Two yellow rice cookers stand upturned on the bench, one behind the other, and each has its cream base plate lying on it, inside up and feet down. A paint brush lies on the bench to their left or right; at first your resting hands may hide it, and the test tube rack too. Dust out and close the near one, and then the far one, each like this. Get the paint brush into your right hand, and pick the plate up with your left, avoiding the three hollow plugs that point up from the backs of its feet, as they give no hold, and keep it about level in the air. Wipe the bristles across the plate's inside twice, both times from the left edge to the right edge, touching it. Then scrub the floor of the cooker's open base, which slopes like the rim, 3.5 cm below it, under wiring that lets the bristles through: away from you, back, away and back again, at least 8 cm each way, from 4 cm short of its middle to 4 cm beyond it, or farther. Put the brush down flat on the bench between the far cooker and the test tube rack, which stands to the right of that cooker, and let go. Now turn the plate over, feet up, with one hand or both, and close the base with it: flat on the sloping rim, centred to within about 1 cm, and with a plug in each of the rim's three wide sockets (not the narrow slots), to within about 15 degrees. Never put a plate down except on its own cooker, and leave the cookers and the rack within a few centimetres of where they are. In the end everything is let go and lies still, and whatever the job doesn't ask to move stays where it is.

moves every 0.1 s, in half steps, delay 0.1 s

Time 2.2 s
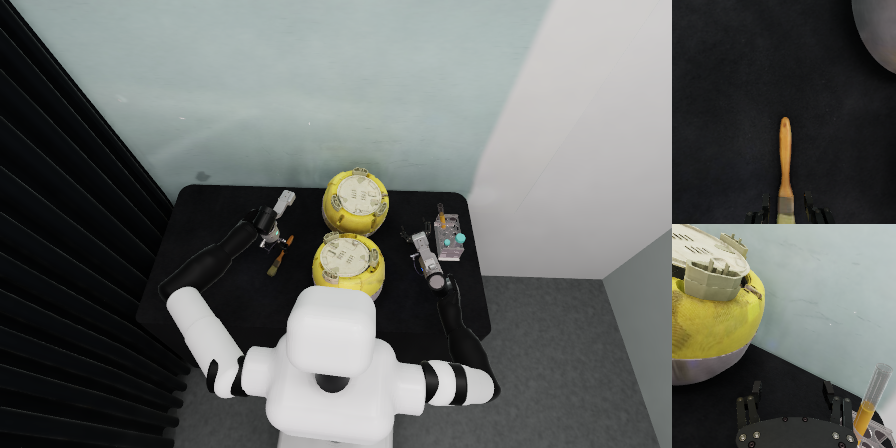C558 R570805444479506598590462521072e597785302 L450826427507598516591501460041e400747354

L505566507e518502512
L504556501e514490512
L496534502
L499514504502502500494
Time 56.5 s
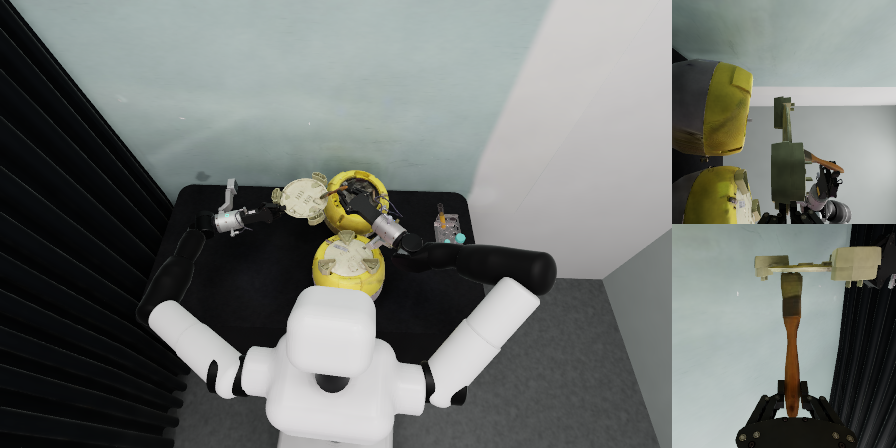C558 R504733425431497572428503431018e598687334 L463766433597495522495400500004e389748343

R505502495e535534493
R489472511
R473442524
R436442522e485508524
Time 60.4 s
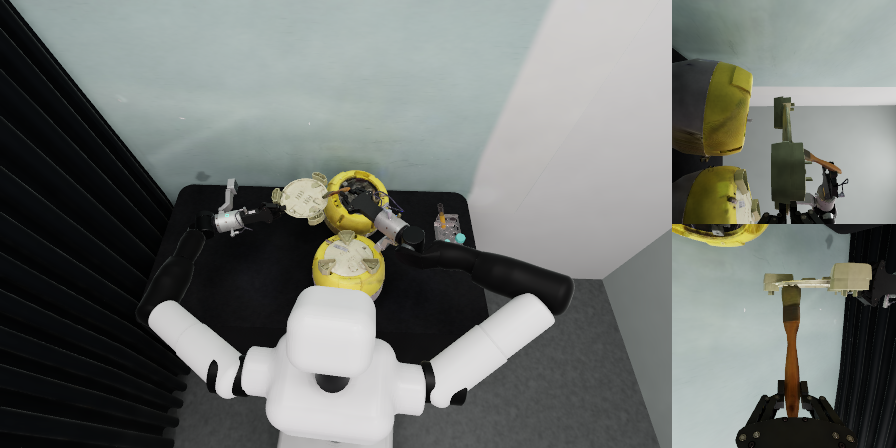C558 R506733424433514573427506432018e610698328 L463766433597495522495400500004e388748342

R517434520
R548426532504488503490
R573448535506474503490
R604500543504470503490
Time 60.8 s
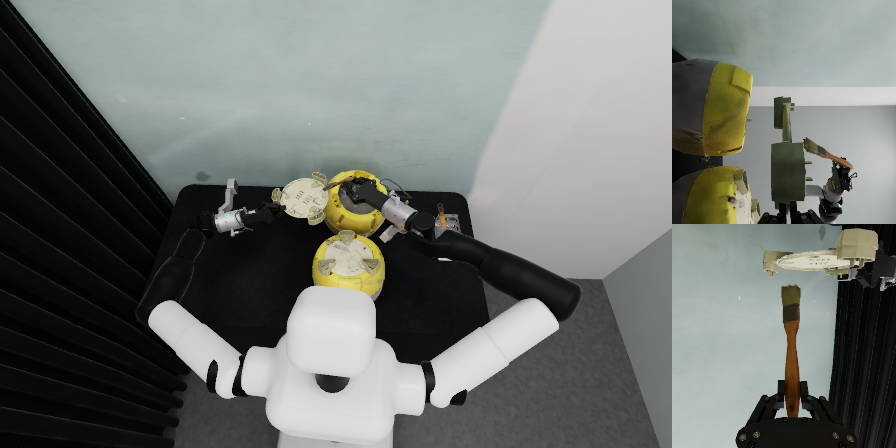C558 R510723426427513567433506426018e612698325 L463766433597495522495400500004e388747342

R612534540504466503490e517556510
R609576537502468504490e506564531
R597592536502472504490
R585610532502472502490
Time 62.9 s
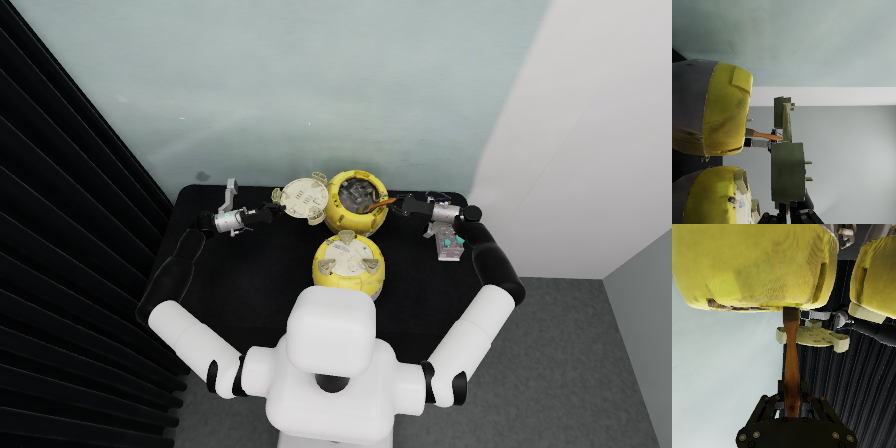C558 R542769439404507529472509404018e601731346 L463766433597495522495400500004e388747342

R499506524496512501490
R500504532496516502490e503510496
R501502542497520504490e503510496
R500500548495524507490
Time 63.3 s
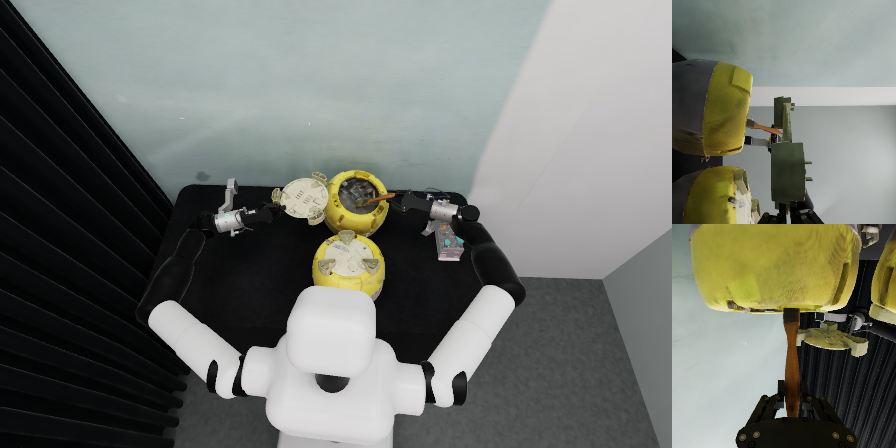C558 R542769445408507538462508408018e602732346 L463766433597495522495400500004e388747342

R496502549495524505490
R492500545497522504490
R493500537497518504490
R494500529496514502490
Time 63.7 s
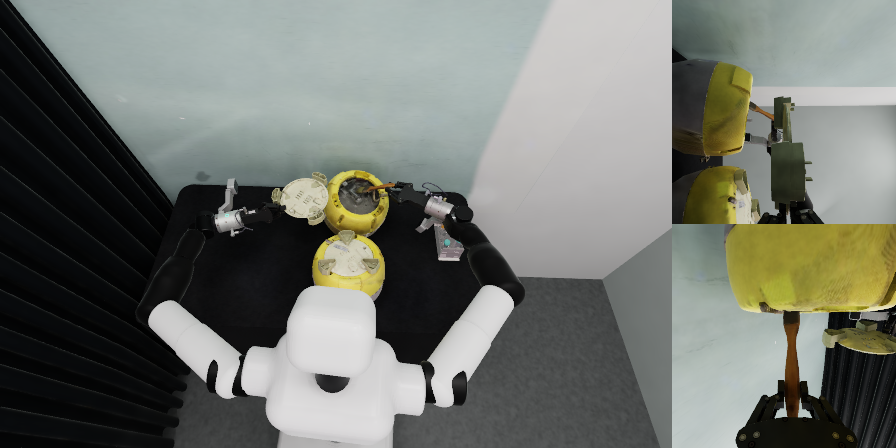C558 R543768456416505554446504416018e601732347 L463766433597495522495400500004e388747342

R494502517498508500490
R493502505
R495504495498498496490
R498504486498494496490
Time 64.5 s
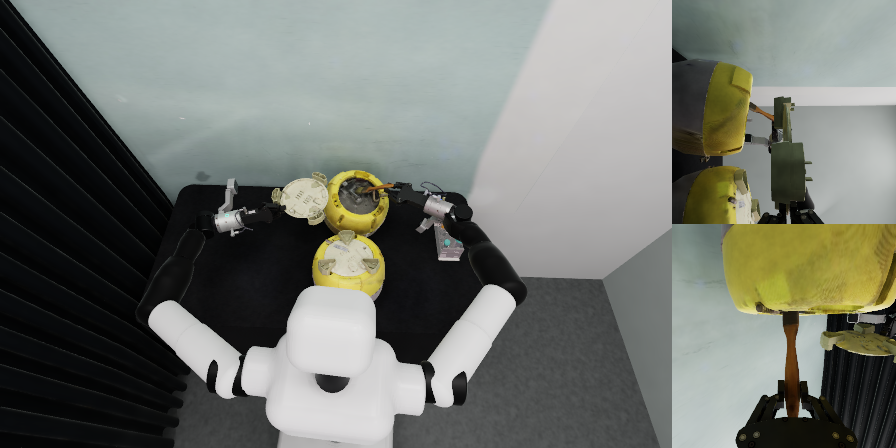C558 R542769453414509550451504413018e602730346 L463766433597495522495400500004e388747342

R503510445500476488490
R503510443500476488490
R500508456501482490490
R501506464501486492490
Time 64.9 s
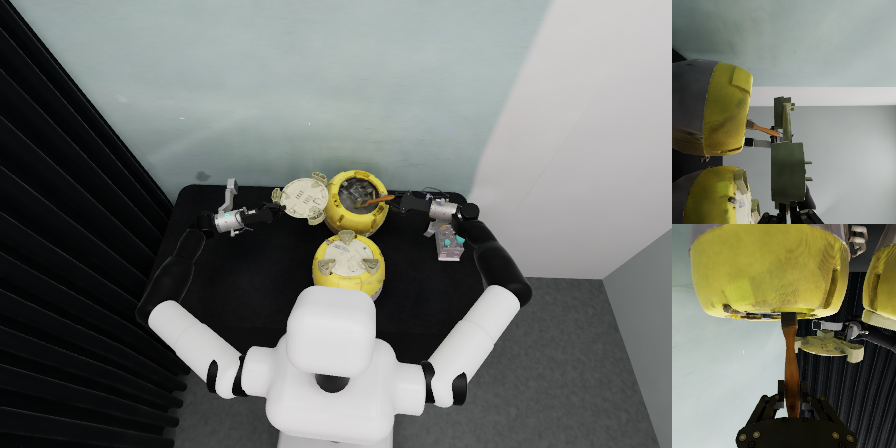C558 R542770442408516535466508406018e604728345 L463766433597495522495400500004e388747342

R499506476499490494490
R500504488499496494490
R502504500498502496490
R501504508
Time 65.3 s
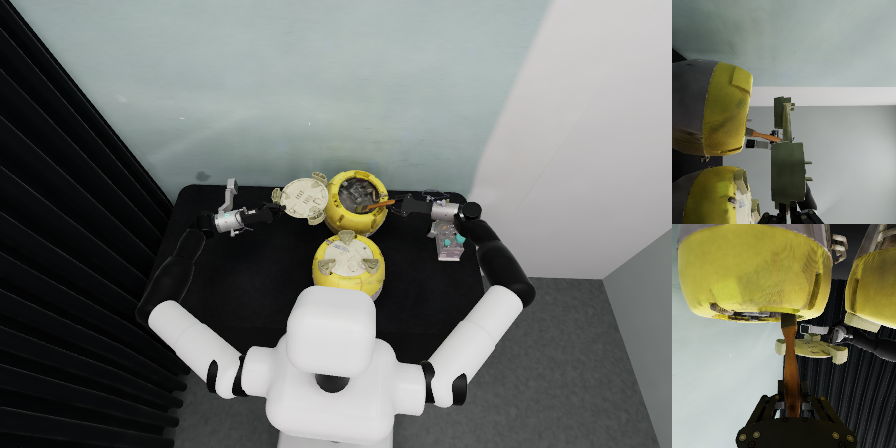C558 R542770438407519530471510405018e605726344 L463766433597495522495400500004e388747342

R503504524496510502490
R503502538496518502490
R500500548497522504490
R496498551497524504490
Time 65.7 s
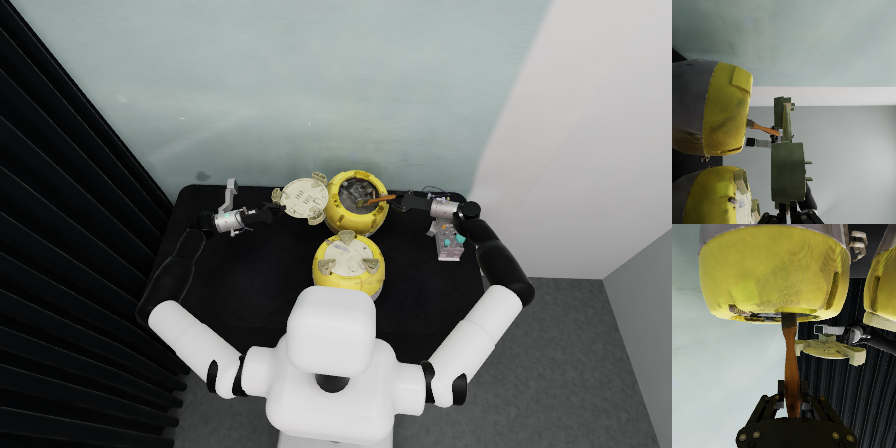C558 R543770444410519539462508408018e604726344 L463766433597495522495400500004e388747342

R494498551497524504490
R494498549495522505490
R493498541497518504490
R492498533498514502490e495510505
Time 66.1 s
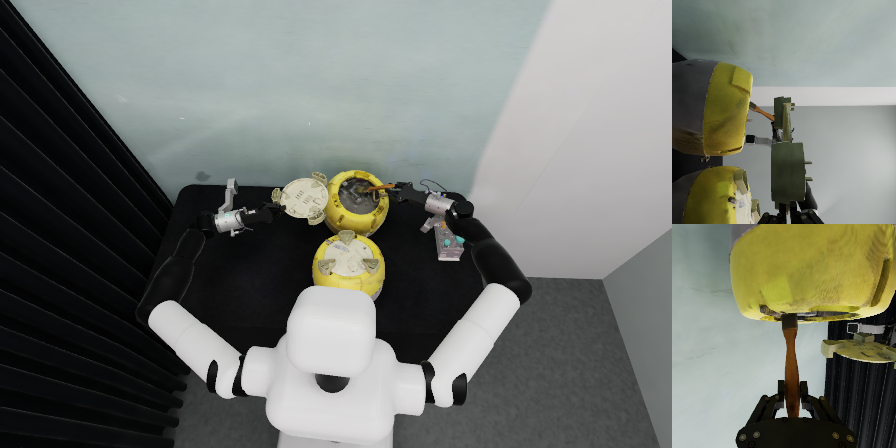C558 R543769455417517553446504416018e603726345 L463766433597495522495400500004e388747342

R494500517498508500490
R495502507
R499506494498498498490
R500506488498496496490
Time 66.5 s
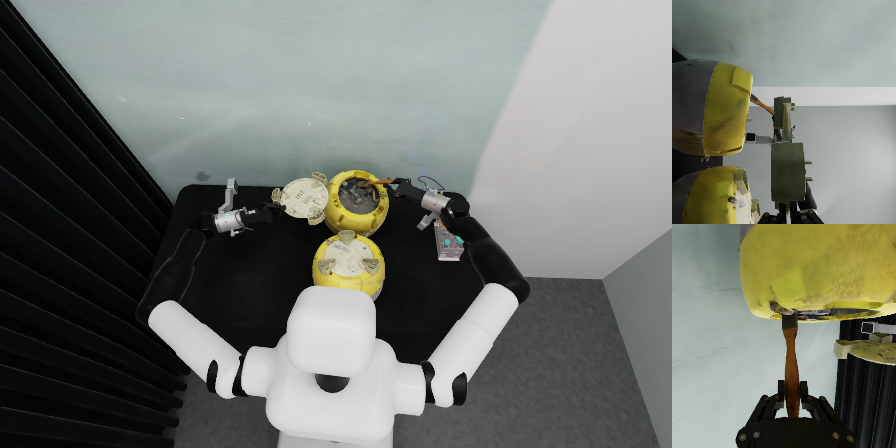C558 R542768459420517557442503418018e602727346 L463766433597495522495400500004e388747342

R500506472497488494490
R501508460497482492490
R506510451499478490490
R507510445500476488490
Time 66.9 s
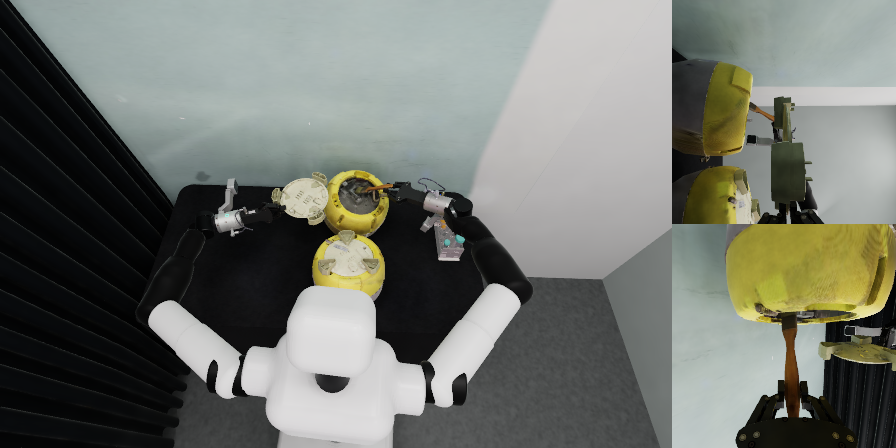C558 R541769452415521549451504413018e603726345 L463766433597495522495400500004e388747342

R505510445500478488490
R503510445500478488490
R498508454501480490490
R499506464499484490490
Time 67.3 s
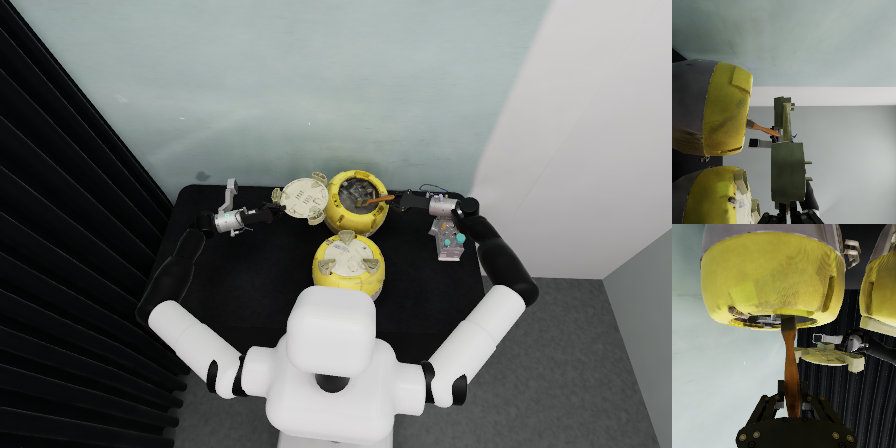C558 R542770442410527535466509406018e605723343 L463766433597495522495400500004e388747342

R499506476499490494490
R500504488
R503492492
R505478493
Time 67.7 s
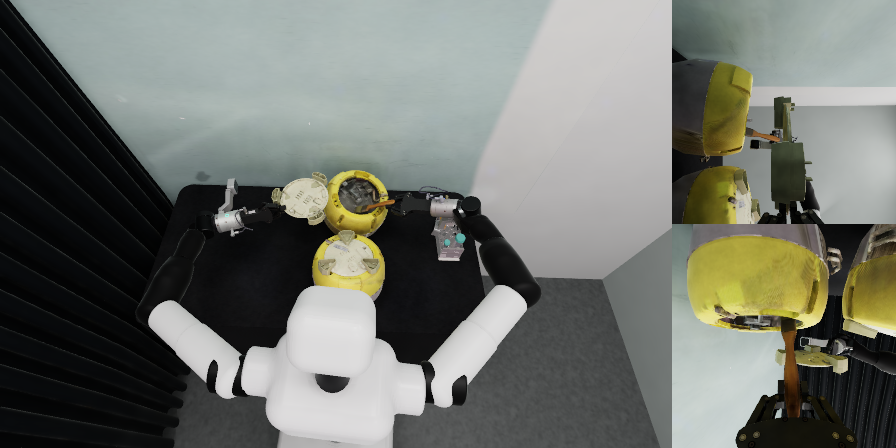C558 R542770438410530530472510405018e606722342 L463766433597495522495400500004e388747342

R510446497498506498490
R514422498498512500490
R513422494500514502490
R508440487498516502490
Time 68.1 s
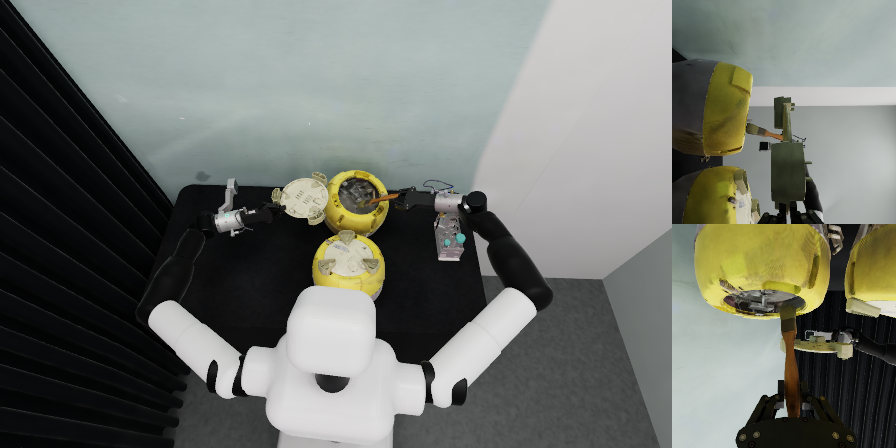C558 R544759437411531535466508406018e609716338 L463766433597495522495400500004e388747342

R502472488498510500490
R501490492
R500502498
R502502498
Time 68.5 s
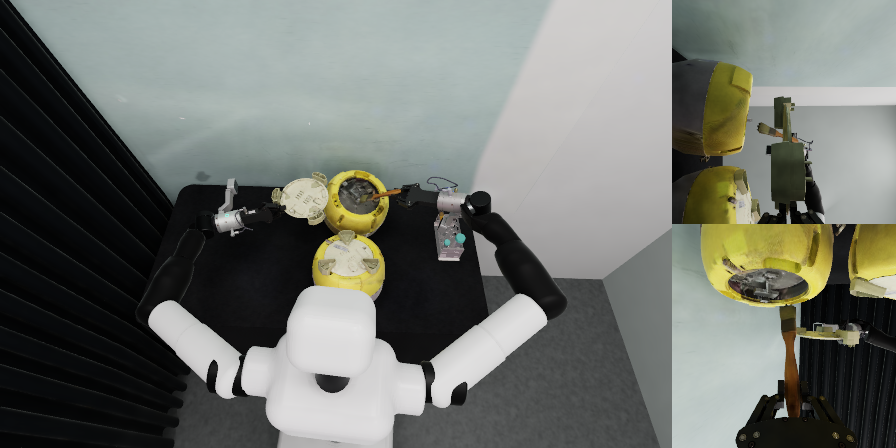C558 R545753436413531540461508408018e613713332 L463766433597495522495400500004e388747342

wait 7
R504510499490508513490
R510520501479516529490
R518540498465526545490
R522546497457532556490
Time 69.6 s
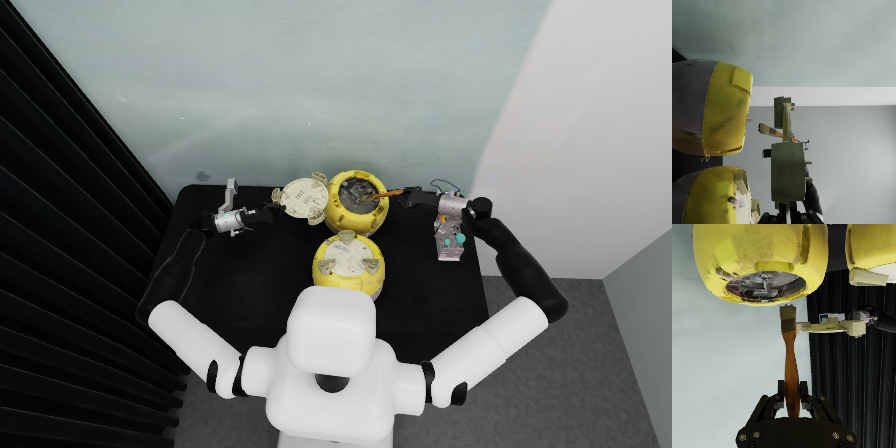C558 R547755436413522544453492412018e615716331 L463766433597495522495400500004e388747342

R527556493450536567490
R529558492447536573490
R529562492445534576490
R530560494445534576490
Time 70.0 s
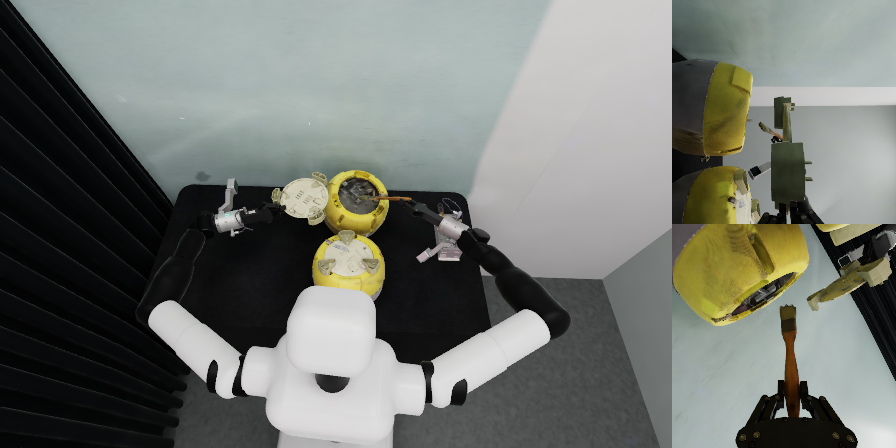C558 R553764436422499563451439438018e619726325 L463766433597495522495400500004e388747342

R527562493447534577490
R527562491450532579490
R523566491450530579490
R523566493452532581490
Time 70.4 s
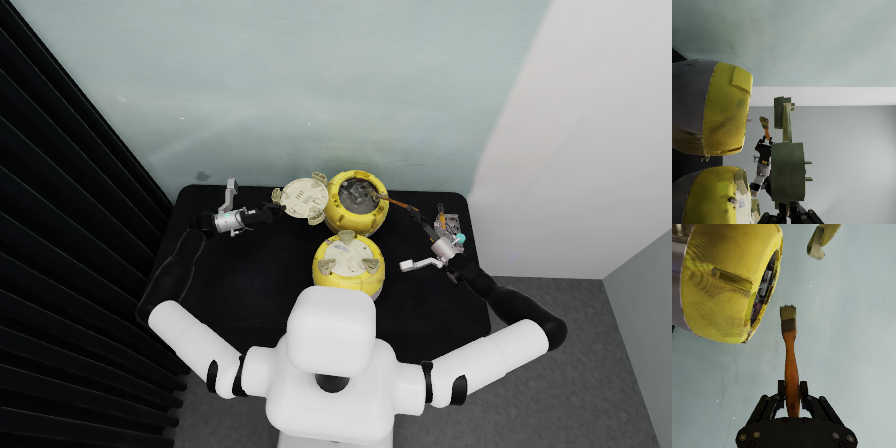C558 R560775436445488583487404477018e620735321 L463766433597495522495400500004e388747342

R519568494454532580490e496550486
R515572492456530580490e495550489
R513576492454532582490
R509578495454534582490
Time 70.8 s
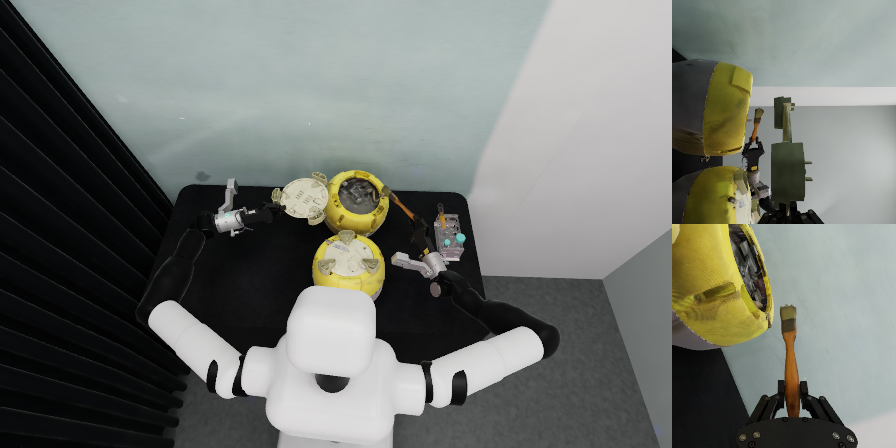C558 R566788436474494596543410506018e620744319 L463766433597495522495400500004e388747342

R503580496456534580490
R501584496454534578490
R498590496451536575490
R494592497449538573490
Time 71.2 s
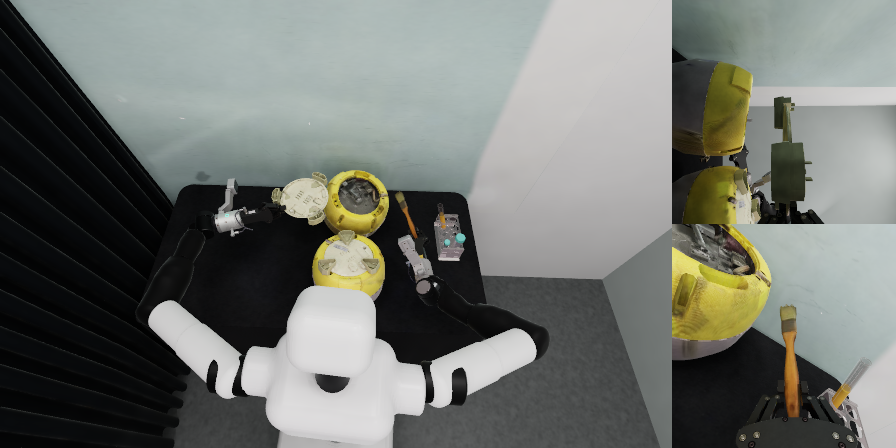C558 R569806435497521598588454512018e617750320 L463766433597495522495400500004e388747342

R488596498450534565490e477542509
R490598499453532556490e473544511
R498590500474522534490
R500576502493508511490
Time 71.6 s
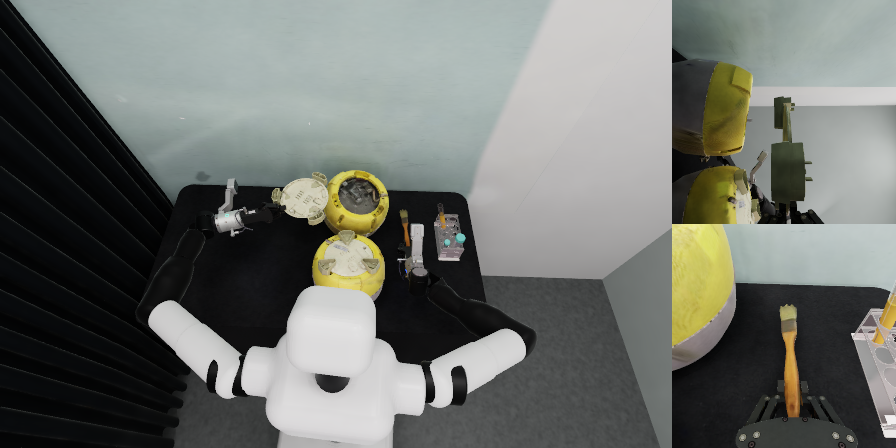C558 R567825435503552585600498498018e613757322 L463766433597495522495400500004e388747342

R502560498
R501540496
R501520496
R501516494
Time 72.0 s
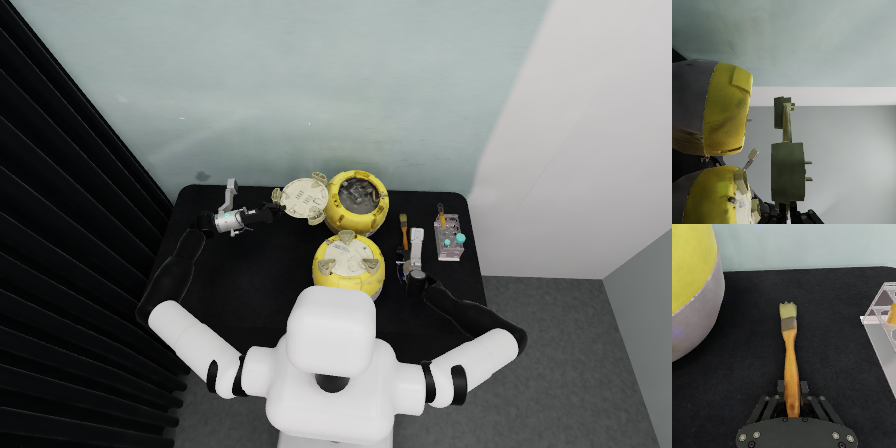C558 R567833436503553585600501496018e610761324 L463766433597495522495400500004e388747342

R501510496498500498519
R501510496498500498519
R499508496498500498517
R500506498
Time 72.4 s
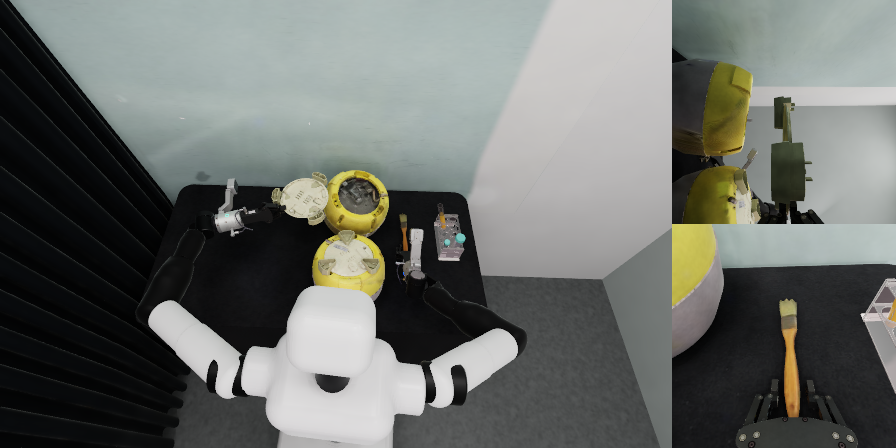C558 R567834435504554584600500496033e610761324 L463766433597495522495400500004e388747342

R500504498
R500504498
R502504498
R502504498
R500504498
R500504498
R502504498
R502504498
R500504498
R500504498
R502504498
R500486488
R499468480
R496434470497494504500 L504496501519498506497
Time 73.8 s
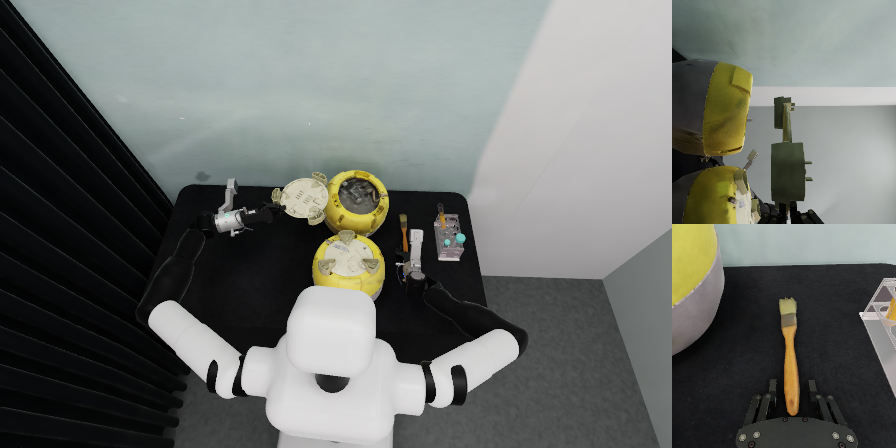C558 R567833433504554584600499496036e611760323 L463766433597495522495400500004e388748342

R492410467495488507500 L508492501538496511497
R476384471495478509510 L514480500559494517497
R456376471495470509510 L516478500573492523497
R443370477499468508512 L522472497586492525497
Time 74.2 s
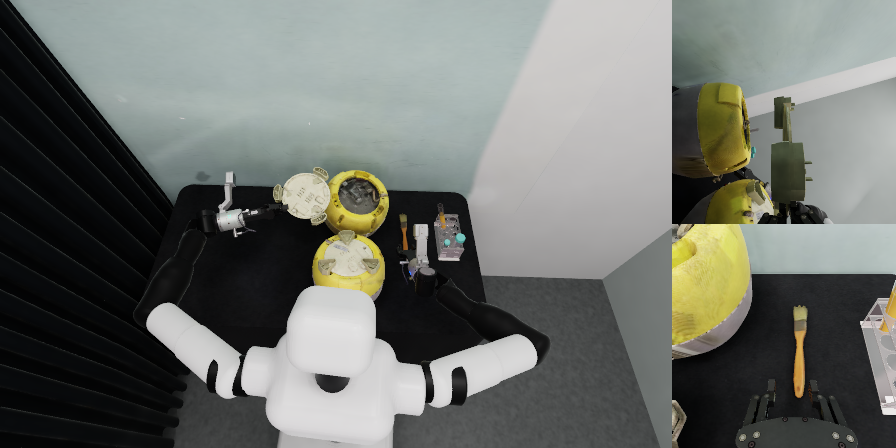C558 R565819427494558581600504505039e618751317 L464765433597498524504403474004e387748341

R435376478501470506507 L524472495592492527497
R425382479501472506509 L524472495592494529497
R419384480502474504506 L524476495592492529497
R415388481504474503509e498494512 L524478497593492531497
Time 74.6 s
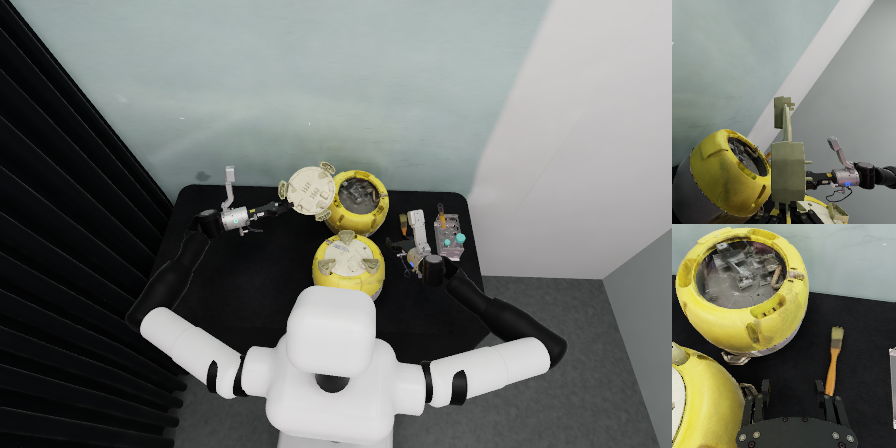C558 R549793421472559576595509528054e623741313 L469760434595500531527450417004e384746337

R411390481506474503506e493498523 L524484495593494533497
R405394482504474503508 L522486497593494535497
R403396482506474501505 L522492497591494535497
R401396486508476501509 L522494497589494535497
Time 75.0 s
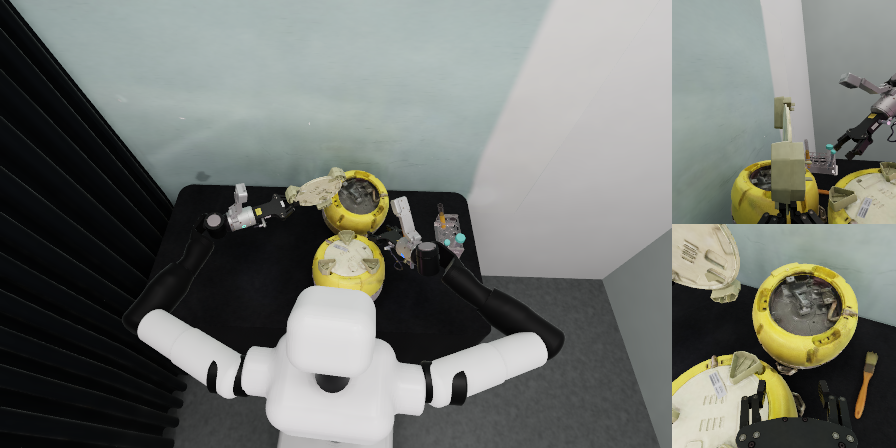C558 R532772417458557570589510545063e621740319 L474757434593501536535522409004e383746335

R399400483506476499506 L520496497589494537497
R395402485506476497505 L520496496590494539497
R396402491508476497500 L520498496587494537497e499514494
R390410494505478493500 L520498496581494536497e501518494
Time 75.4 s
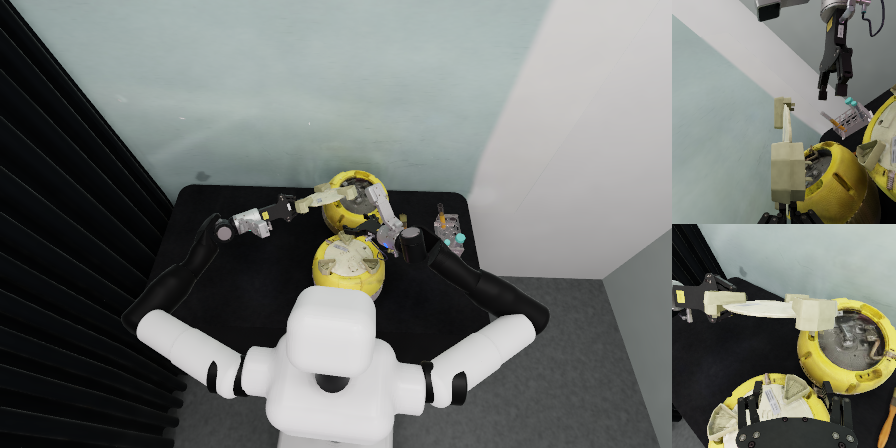C558 R511753413447556563579508560071e613736332 L478758434591503542522582447004e382746335

R387418496504480487500e415458595 L520498497577494533497
R409468516500486486500e421470577 L518498498560496525497
R436518534498494488500 L514498498545498519497
R464542535497500492500 L506498499523498509497
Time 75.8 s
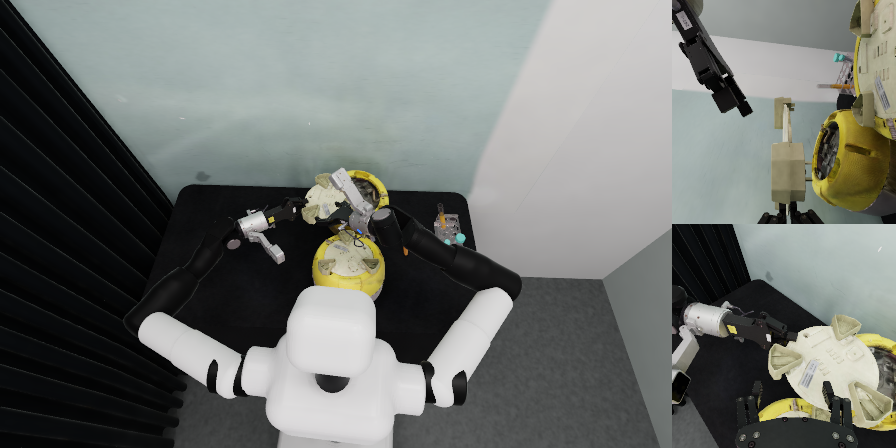C558 R492743414444559558572500569071e600731348 L481758433589501546502600494004e383748334

R473536522 L504496498
R488522514
R495512505e496492502
R498504500e500490500
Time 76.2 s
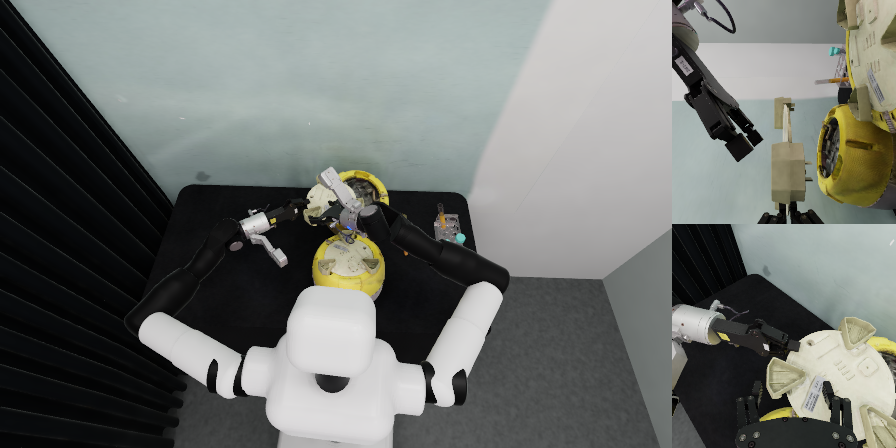C558 R487748418445561557572499569071e595732351 L482758433588500547500600500004e383748334

hold
hold
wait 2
R497506506
R491512511
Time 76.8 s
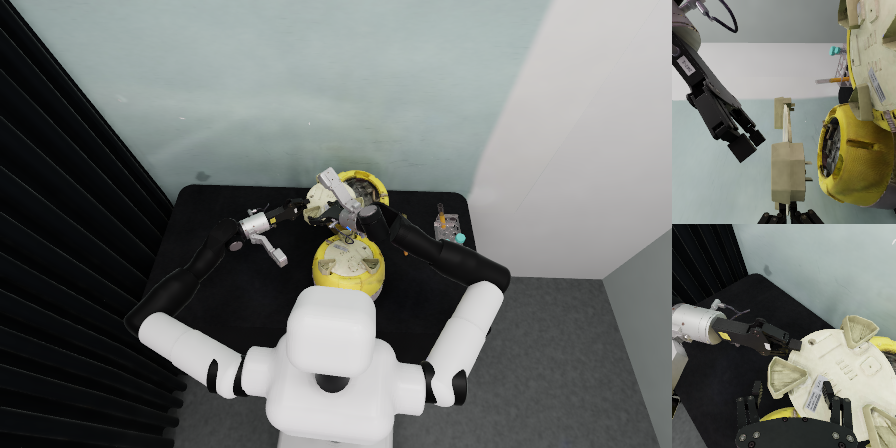C558 R487749418445561557572499570071e595731351 L482758433588500547500600500004e383748334

R482522514
R476530517
R480526515
R483520510
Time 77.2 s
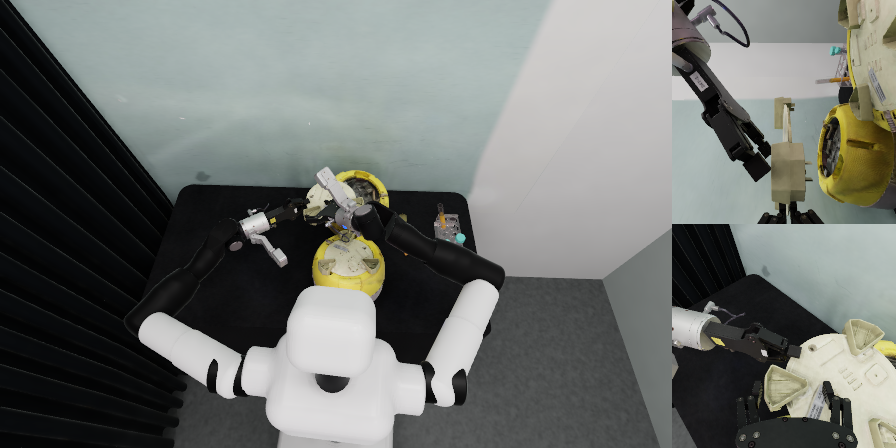C558 R484752421446561558572499569071e592732353 L482758433588500547500600500004e383748334

R491512505498498500460
R494508501498498500460e502492500
R498504502500500500460e504490499
R500500502500500500460
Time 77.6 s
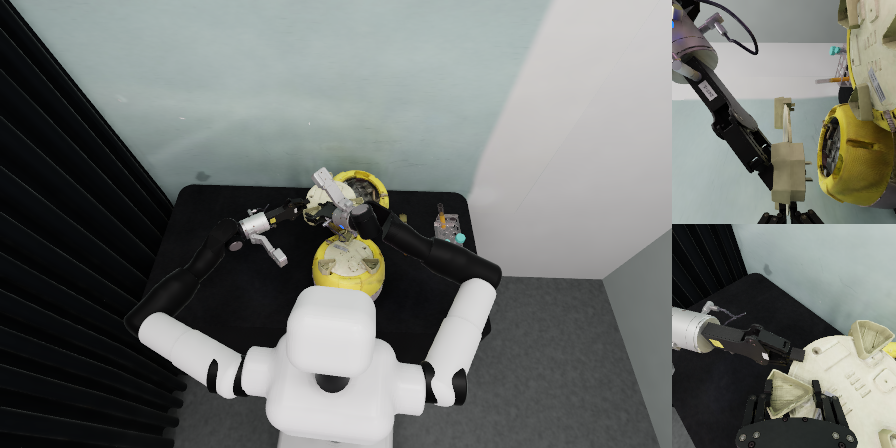C558 R482754422445561557572500570046e591732354 L482758433588500547500600500004e383748334

R502500500500500500460
R502500500500500500460
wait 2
L500500500500500500521
L498500500500500500521
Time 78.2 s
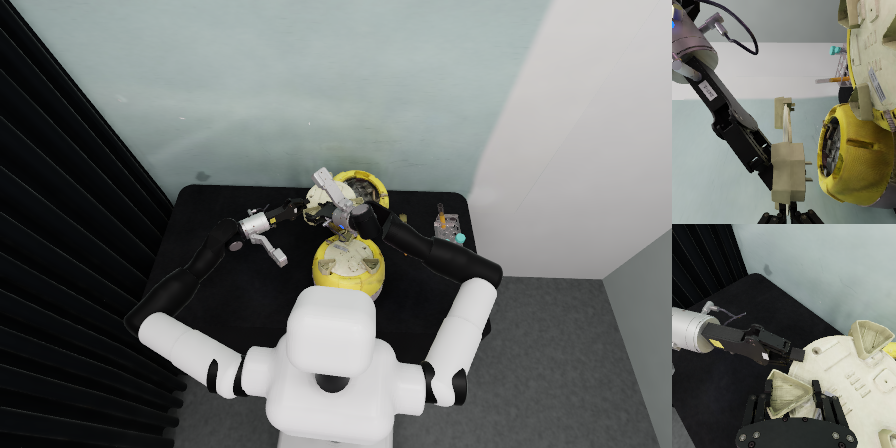C558 R482754422445561557572500570046e591731354 L482758433588500547500600500005e383748334

L487502494500500500517
L474502487
R508508513502506502490 L455504479
R520514528502512504490 L444504473
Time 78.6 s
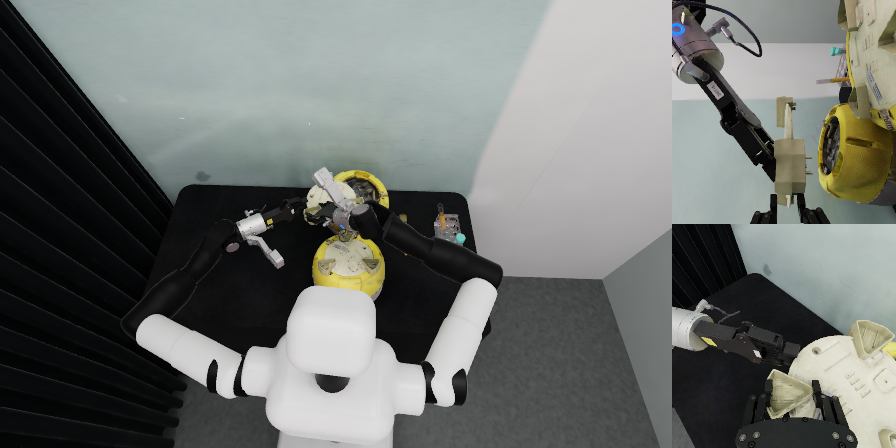C558 R483754423445561558572500569046e591732353 L478757431588499547501600501024e381747331

R536528544501516506490 L451506476
R548532558503520508490 L461506481
R557536571503522510490 L480506488
R560538573501522510490 L492506497
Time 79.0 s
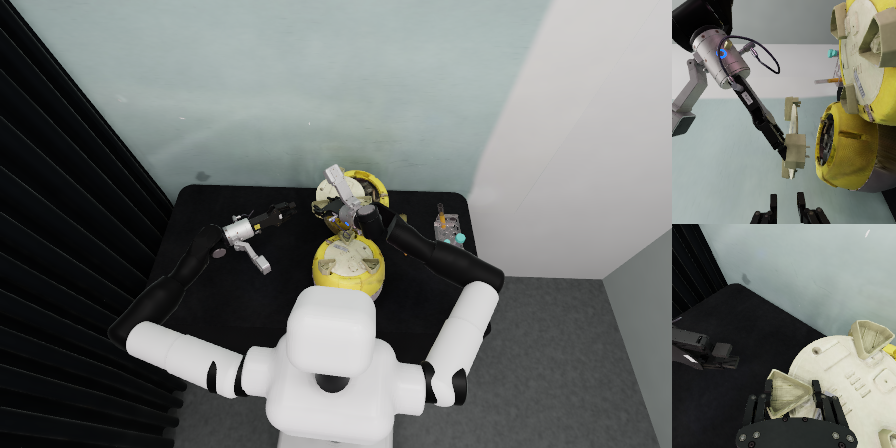C558 R490758433450556566580501560046e593735352 L470757427588499547501600501024e377744326

R564540575501522510490 L500504500
R562542575503522510490 L500504500
R553548566505528511490 L500504500
R544550557506532515490 L500504500
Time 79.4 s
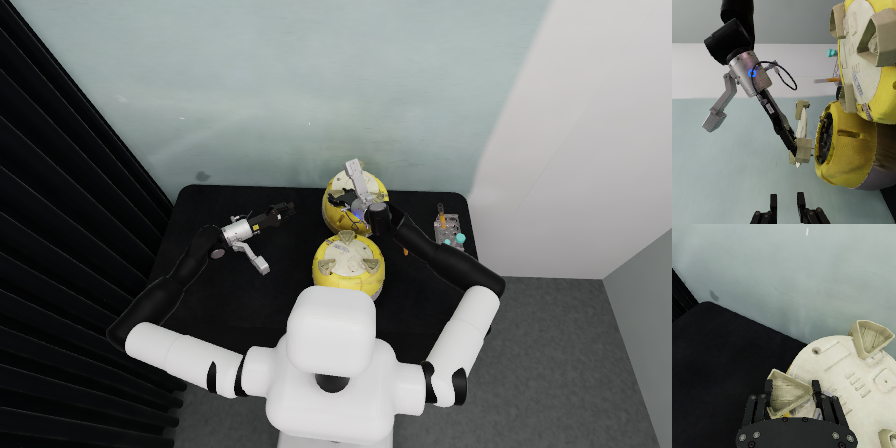C558 R502764448457550575588506546046e594740350 L469757427588499547501600501024e377744325

R516550530501518510490 L500504500
R499544510499506504490
R494522501
R496512499e496514499
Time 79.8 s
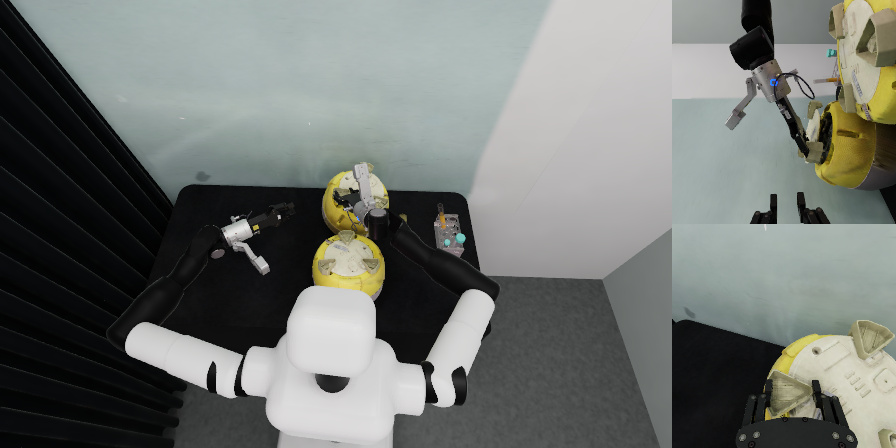C558 R506772454464546581593510536046e593746350 L469757427588499547500600501024e377744325

Re496512499
hold
hold
hold
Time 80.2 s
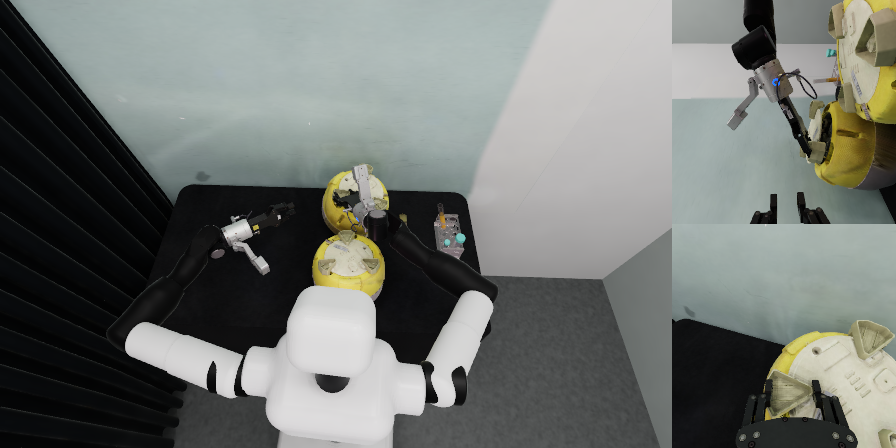C558 R506773454463546581593510536046e592747349 L469757427588499547500600501024e377744325

hold
R498506502
R496512502500502500490
R494522503498504500490
R494528503
R496526502
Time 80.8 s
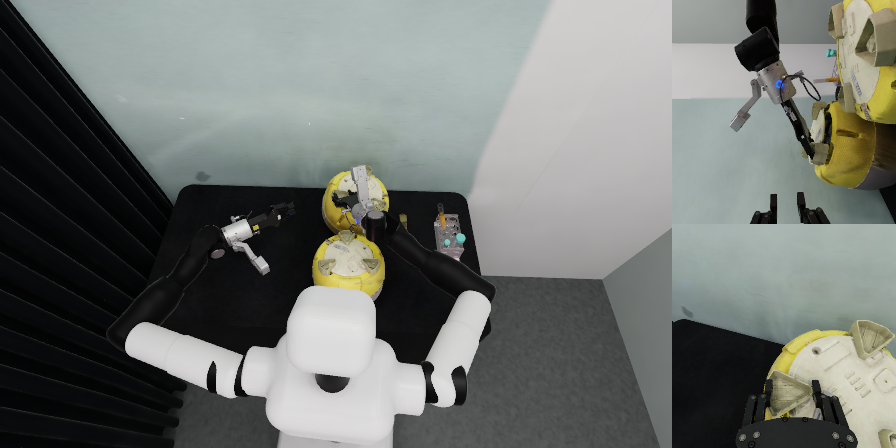C558 R505776454465547581593511535046e591748350 L469757427588499547500600501024e377744325

R496522502
R496516501
R498512500
R498506500
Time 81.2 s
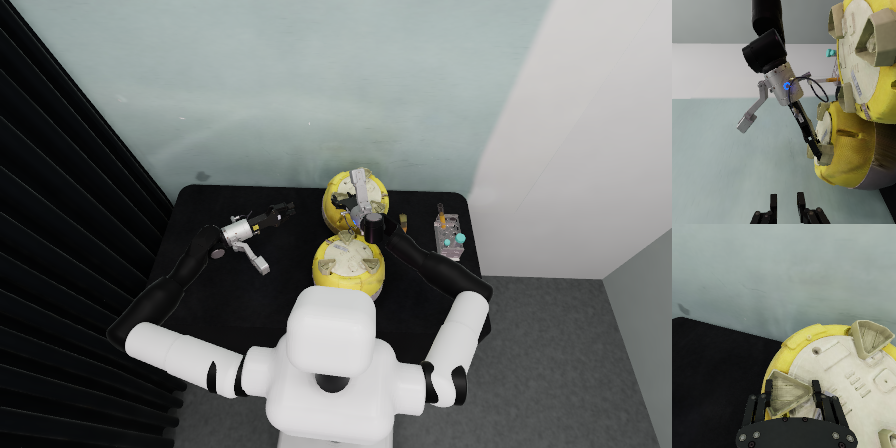C558 R505779455465547581593511534046e590750350 L469757427588499547500600501024e377744325

hold
R498502500500500500519
R500502500500502500519
R500502500500502500517
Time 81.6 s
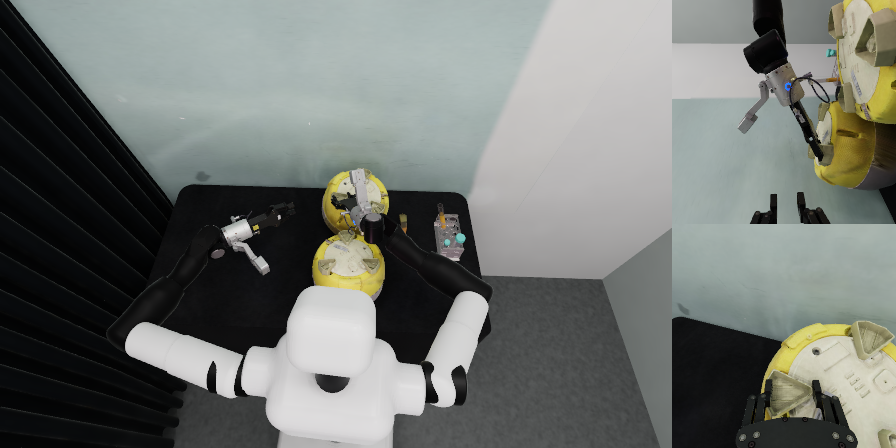C558 R505780455465547581593511534053e590750350 L469757427588499547500600501024e377744325

R498504498500500500505
hold
hold
hold
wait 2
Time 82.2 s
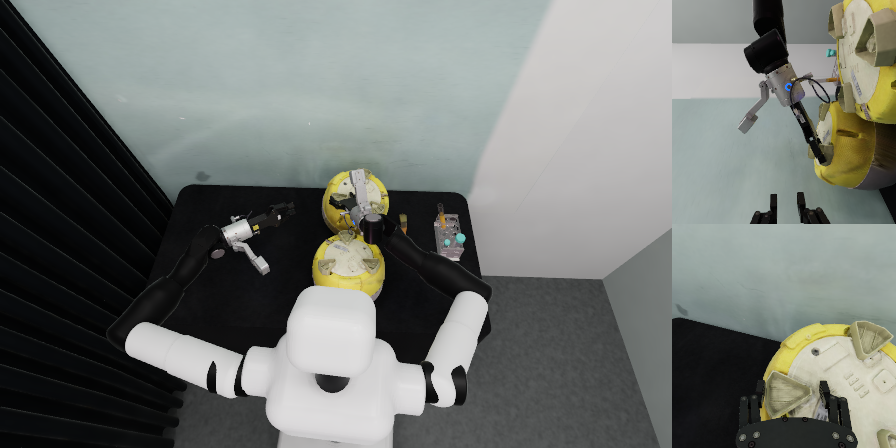C558 R505780455466547581594511533064e590750350 L469757427588499547500600501024e377744325

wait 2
R505486491
R510474483
R519452471
R524436463
